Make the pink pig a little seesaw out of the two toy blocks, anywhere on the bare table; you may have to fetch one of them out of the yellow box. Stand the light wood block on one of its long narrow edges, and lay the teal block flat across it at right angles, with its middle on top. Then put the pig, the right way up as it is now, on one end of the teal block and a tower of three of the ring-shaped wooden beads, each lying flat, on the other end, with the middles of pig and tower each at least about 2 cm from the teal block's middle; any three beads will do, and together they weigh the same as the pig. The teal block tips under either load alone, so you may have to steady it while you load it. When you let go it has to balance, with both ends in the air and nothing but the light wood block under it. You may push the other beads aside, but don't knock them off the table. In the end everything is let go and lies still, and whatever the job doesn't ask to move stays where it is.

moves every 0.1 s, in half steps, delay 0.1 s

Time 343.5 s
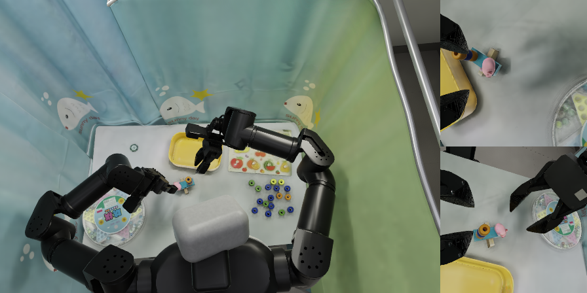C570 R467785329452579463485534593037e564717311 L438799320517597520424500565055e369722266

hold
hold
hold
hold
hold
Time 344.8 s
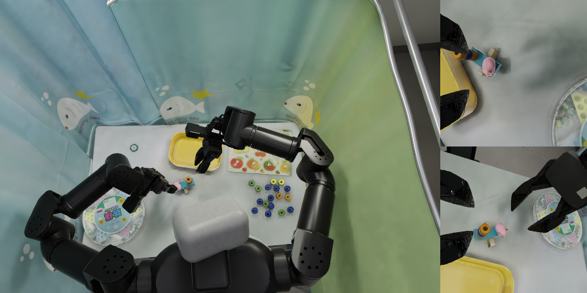C570 R467785329452579463485534593037e564716311 L438798320517597520424500565055e369722266

hold
hold
hold
hold
hold
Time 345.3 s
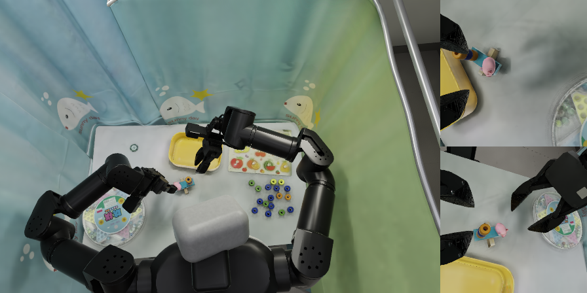C570 R467785329452579463485534593037e564716311 L438798320517597520424500565055e369722266

done
